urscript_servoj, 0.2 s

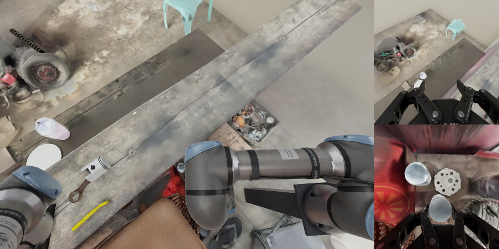R joints -2 -187 -105 25 86 51, 166 -107 -503, 7 5 -100, 59 -80 0, 58. L joints -46 -54 -111 -86 70 42, 375 545 408, 45 -3 -89, -3 -100 2, 88. Camera 110 -5 646, 32 -5 -95, -6 -100 3
servoj([-0.0354, -3.2616, -1.8370, 0.4343, 1.5029, 0.8925]) # right
rq_move(87) # right
servoj([-0.7945, -0.9455, -1.9415, -1.5016, 1.2279, 0.7398]) # left
rq_move(0) # left

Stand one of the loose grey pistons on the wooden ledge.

servoj([-0.0355, -3.2616, -1.8368, 0.4343, 1.5029, 0.8962]) # right
rq_move(204) # right
